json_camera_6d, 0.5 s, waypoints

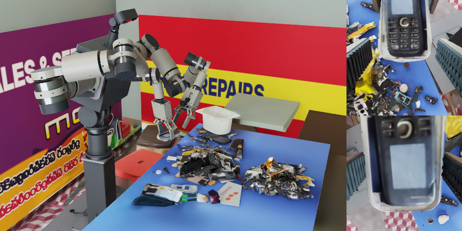R -29 94 1839, 15 87 47, 70 25 -67, 64. L 27 43 1878, -43 89 -12, -70 -25 66, 60. Camera 833, 0 -94 -34
{"right": {"position": [-0.029, 0.094, 1.839], "rotation": [0.697, -0.432, 0.572, 0.701, 0.245, -0.669], "gripper": 0.064}, "left": {"position": [0.027, 0.043, 1.878], "rotation": [-0.563, -0.374, -0.737, -0.704, -0.249, 0.665], "gripper": 0.060}}

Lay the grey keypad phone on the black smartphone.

{"right": {"position": [-0.029, 0.094, 1.839], "rotation": [0.697, -0.432, 0.572, 0.701, 0.243, -0.671], "gripper": 0.049}, "left": {"position": [0.019, 0.055, 1.876], "rotation": [-0.559, -0.372, -0.741, -0.710, -0.247, 0.660], "gripper": 0.076}}
